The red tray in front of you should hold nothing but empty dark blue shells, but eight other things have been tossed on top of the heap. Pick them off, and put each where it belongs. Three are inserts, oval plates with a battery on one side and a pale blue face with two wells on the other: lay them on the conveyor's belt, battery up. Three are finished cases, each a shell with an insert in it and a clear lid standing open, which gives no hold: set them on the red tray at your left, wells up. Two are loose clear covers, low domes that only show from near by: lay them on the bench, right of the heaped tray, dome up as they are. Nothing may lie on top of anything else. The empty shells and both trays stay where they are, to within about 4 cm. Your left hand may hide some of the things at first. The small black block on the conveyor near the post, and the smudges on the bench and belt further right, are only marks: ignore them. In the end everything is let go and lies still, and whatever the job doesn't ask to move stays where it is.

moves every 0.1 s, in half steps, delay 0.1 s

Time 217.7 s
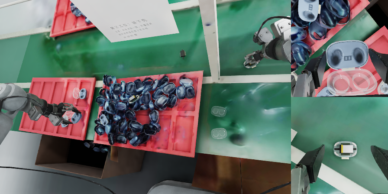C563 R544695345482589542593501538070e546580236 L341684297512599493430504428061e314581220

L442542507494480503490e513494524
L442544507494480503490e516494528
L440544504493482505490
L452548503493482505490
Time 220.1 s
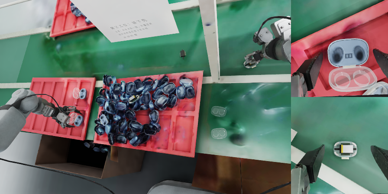C563 R544695345482589542593501538070e546580236 L324709299510599489451495413073e317589232

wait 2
L500494498
L500488500
L498466502500494500500
L498450502500488500500
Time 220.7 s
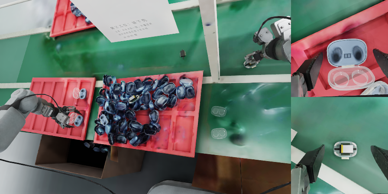C563 R544695345482589542593501538070e546580236 L323707299510599488452494413073e316589230

L501438506502480500500
L505434503504474499500
L516440501504468501500
L530450498504466499500e500464469
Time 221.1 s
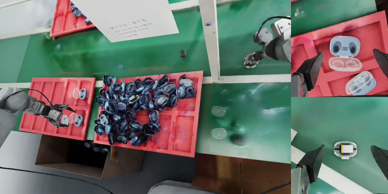C563 R544695345482589542593501538070e546580236 L324695299511599491468495406073e314586224

L547464493504468499500e506458476
L549476488502468502500
L567482487502468500500
L571484488502466500500
